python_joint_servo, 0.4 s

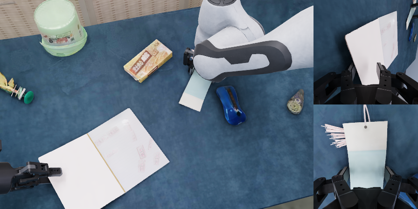R joints -37 45 37 -108 -41 139 16, 621 -254 12, 0 0 -100, -59 -81 0, 66. L joints 13 16 5 -147 -65 123 25, 381 229 49, 6 -76 -65, 5 -65 76, 42. Camera 119 3 859, 45 -10 -89, -21 -98 0
right.servo_j([-0.638, 0.780, 0.652, -1.890, -0.707, 2.426, 0.282])
right.gripper.move(0.066)
left.servo_j([0.228, 0.273, 0.093, -2.563, -1.126, 2.146, 0.441])
left.gripper.move(0.042)

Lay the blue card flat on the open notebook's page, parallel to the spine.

right.servo_j([-0.643, 0.786, 0.652, -1.895, -0.707, 2.437, 0.278])
right.gripper.move(0.026)
left.servo_j([0.232, 0.316, 0.094, -2.548, -1.139, 2.155, 0.470])
